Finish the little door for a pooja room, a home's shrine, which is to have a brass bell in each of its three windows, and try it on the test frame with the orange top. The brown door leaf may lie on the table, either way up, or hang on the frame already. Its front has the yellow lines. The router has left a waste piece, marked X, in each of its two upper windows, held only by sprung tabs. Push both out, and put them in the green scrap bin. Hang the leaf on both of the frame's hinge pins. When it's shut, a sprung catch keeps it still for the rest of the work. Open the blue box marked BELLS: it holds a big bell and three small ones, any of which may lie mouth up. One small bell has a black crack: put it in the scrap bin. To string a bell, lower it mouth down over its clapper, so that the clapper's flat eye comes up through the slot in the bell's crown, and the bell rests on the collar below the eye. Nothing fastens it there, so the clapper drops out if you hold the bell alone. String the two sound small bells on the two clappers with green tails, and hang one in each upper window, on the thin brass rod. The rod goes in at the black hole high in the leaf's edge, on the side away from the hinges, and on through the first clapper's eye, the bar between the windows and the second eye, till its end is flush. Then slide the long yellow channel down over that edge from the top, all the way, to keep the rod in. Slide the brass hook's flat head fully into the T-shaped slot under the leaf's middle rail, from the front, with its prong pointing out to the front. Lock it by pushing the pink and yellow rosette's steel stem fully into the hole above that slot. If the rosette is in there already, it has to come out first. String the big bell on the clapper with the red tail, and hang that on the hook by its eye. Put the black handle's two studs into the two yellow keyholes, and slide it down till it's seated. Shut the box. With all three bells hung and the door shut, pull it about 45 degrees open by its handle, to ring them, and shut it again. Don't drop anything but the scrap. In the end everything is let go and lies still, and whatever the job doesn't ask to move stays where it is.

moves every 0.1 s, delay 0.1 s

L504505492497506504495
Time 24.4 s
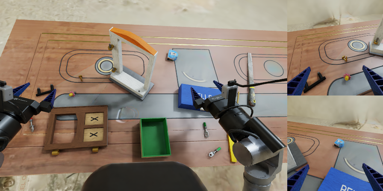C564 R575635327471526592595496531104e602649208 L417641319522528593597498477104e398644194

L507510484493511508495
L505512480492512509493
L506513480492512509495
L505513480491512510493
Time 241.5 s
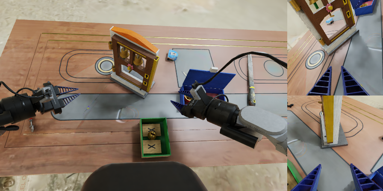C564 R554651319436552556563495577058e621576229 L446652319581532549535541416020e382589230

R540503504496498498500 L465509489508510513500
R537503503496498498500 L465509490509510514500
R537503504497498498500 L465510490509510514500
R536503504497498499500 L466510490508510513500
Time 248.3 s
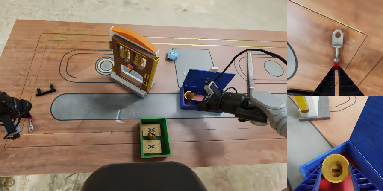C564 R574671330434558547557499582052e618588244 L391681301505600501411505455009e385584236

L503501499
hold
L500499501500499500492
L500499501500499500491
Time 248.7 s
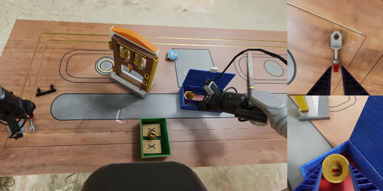C564 R574671330434558547557499582052e618588244 L392682300500600498410500456020e386584239

L500500501500500500495
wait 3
L500501500
hold
L501503500
L501504500501500500500
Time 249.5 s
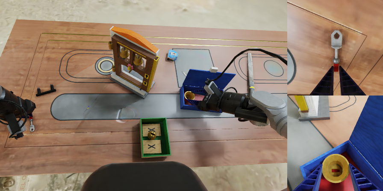C564 R574671330434558547557499582052e618588244 L392682301500600498410500456013e386584239

L500503499501500500487
L499501499500500500487
L499501499500500500492
L499501499500500500492
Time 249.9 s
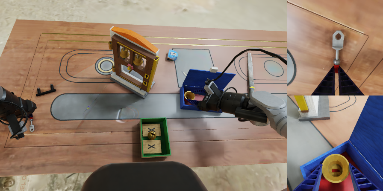C564 R574671330434558547557499582052e618586243 L392683301500600500410500456009e386584238

L500501499500500500492
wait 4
R500486497 L500493499
R500472494 L501485499
R499464493500501501490 L503480501500499499492
R497466491499501503490 L505480503
R493473491496502507490 L512480502498497496492
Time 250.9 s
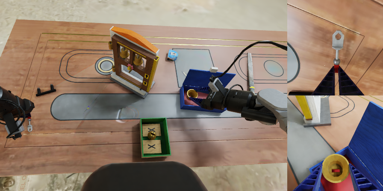C564 R574661328434558547558501581052e619583239 L393678300501600498410500456009e386583238

R491479492493504511490 L520480501497496494492
R489481492491506514490 L522481503497496493492
R490481493490507515490 L523482502496496493492
R489481492490506515490 L523482502496495493492
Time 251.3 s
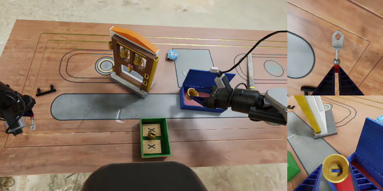C564 R570652325428552546562519576052e620580236 L400671299510599493413505450009e387581239

R489481492490505514490 L525482502496495493492
R489482492490505514490 L524482502496495493492
R488481493490504515490 L525482502497496492492
R489481492489504515490 L524482502497496492492
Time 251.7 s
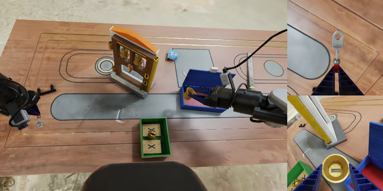C564 R564644321420541545560547565052e621580234 L412664299522597487419511443009e389581242

R490482493489504514490 L524482501496495493492
R490482492489503514490 L525482502496495493492
R489482492488503515490 L525482501496496493492
R490482492488503515490 L525482501496496493492
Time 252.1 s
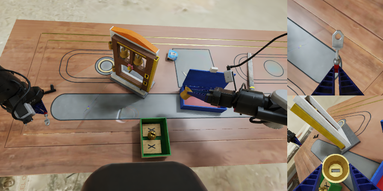C564 R560636319415531543551568552052e621580234 L422657298533593482424515436009e390580244

R489483491488502514490 L525482501496495492492e507492506
R489483491487501514490 L525482501496495492492e507491506
R489482491487501514490 L522483501496495493492
R490483492487500514490 L523483500496496493492
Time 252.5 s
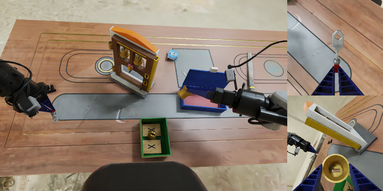C564 R555629316411520541536586536052e621580234 L432651298545587479431519430009e392578246

R490483491487500514490 L524483501496496493492
R490483492487500513490 L525482501496496493492
R489482491487499513490 L525482500496496492492
R489482491487498513490 L525481500496496492492
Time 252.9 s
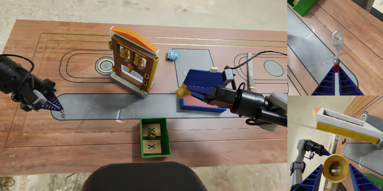C564 R551623314408511538520596521052e621581234 L441645298554581477437520425009e393578248

R489483491486498514490e502506500 L524482500495495493492
R489483492486498513490e502506499 L524482500496495493492
R488479492487497513490 L525482500496496492492
R492485495494498508490 L515489501498498495492e504494502
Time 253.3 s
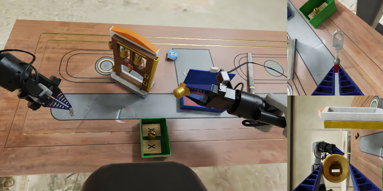C564 R547616310406500534499600498052e621582235 L452637297566571475446521418009e394578249

R497494498 L505496501e503494501
R500496499 L499499501
R500496499 L500498501
R500496499 L500498501
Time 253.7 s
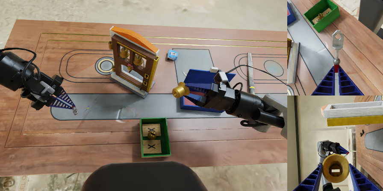C564 R546615310406498534497600497052e621582235 L453637297566570475447521418009e395577249

R500496499 L500498501
R499496499 L500498501
R499497500 L500498501
R500498500 L500498501
R500498500 L500498501
R500498500
R500498501
R500498501
R500498500
R500498500
R500498501
R500498501
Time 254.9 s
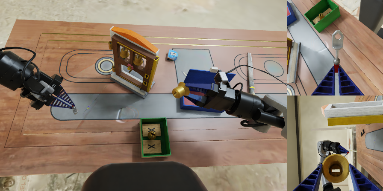C564 R546615310406498534497600497052e621582235 L453636297567570475447521418009e395577249

R495491497494498506490 L511494500498498497492
R491483494488496511490 L521487499496496494492
R488482492487495512490 L525485499496496493492
R488482493487495512490 L525485499496496493492
R488482492487495512490 L525486499495495493492
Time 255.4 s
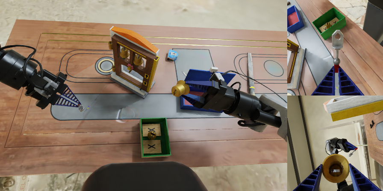C564 R542608307405488529481596478052e621583236 L462630297575562476455521413009e395576249

R488482492487494511490 L525486499495496493492
R488482492486493511490 L524486498495496493492
R488481492487493512490 L525486498495495492492
R488481491487493511490 L524486498495495492492
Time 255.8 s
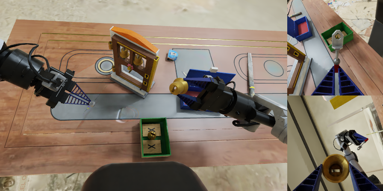C564 R538602305406479525470587460052e620584238 L471624297582553477462520410009e395576249

R488482491487493511490 L523486498495496493492
R489481492487492511490 L524486499495496493492
R488482492487491510490 L524486499495495493492
R488481492488491510490 L525487498495495493492
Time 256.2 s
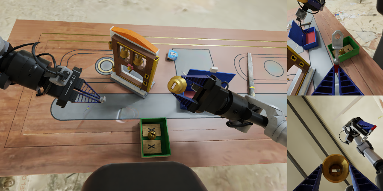C564 R533595302408468520462569438052e619585240 L482617296589540480472516405009e395577249

R488481491488490510490 L524486498495496493492
R489481491488490510490 L524486498495496493492
R489481491488490510490e499509504 L525486498495496493492
R488481491488489509490e499510505 L525487497495496493492
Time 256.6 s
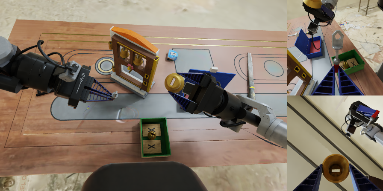C564 R529588299410459515463553423052e619587243 L491611296594531484479513403009e395577249

R489482492488489509490 L525487498495495493492
R489481492488489509490 L524486497495495493492
R489481492488488509490 L524486497495496493492
R488481491489487508490 L524486498495496493492
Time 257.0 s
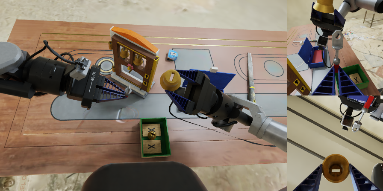C564 R524580296415448509472530409052e617590246 L502603296598518490488507401009e395577250

R489482491489487508490 L525487498495496493492
R489481491489487508490 L523491497497498496492
R489481491489487508490 L522495496
R493488494494492505490e498509504 L520495497
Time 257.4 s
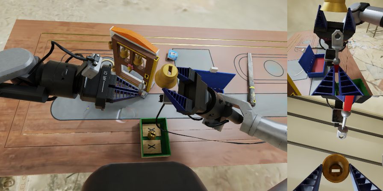C564 R519573293420440504487511401052e616592249 L511599295599511493493503400009e397578252

R498495497e501508499 L517495497
L514496498
L509498498
L507499499
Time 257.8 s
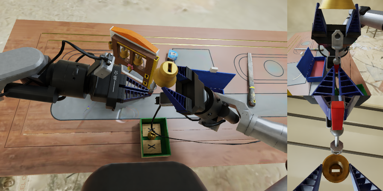C564 R519572292421438503489509401052e615594250 L517597294599511493492504400009e399577254

L507499499
L508498499
L508499499
L508499498
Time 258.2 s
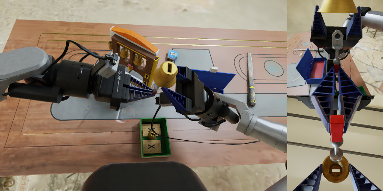C564 R519572292421438502490509401052e615594250 L519597294599511493492504400009e400576255

L508499498
L505499499
Re501505498 L502500499
Re501505498
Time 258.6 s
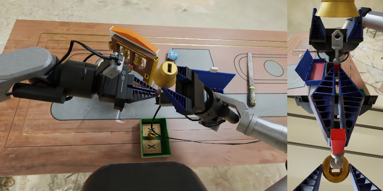C564 R518572292421439502490510401052e615594250 L521596294599511493492504400009e401576256

hold
hold
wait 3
R502510500501498501490
R504520500501495503490
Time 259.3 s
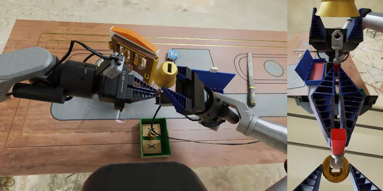C564 R519573291422438500491511401052e615596250 L521596294599511493492503400009e401576256

R503523503499497502490
R500521504
R500518502
R500517502e499517499
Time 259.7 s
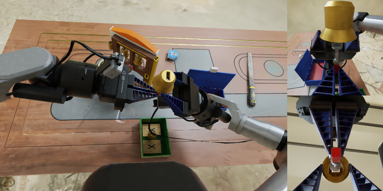C564 R519580292423436498494510401052e613601253 L521596294599511493492503400009e401576256

R500514502e500517497
R501508503
R500507502
R500507501
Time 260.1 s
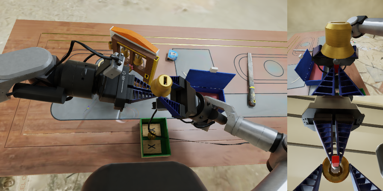C564 R519585292423437499494510401052e613606253 L521596294599511493492503400009e401576256

R500507500
R500508501
R500509501e500513497
R500508501e501511496
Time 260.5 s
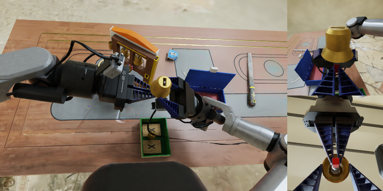C564 R519588292423436498494510401052e612608253 L521596294599511493492503400009e401576256

R501502502
hold
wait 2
R500503500
R500506501500501498490
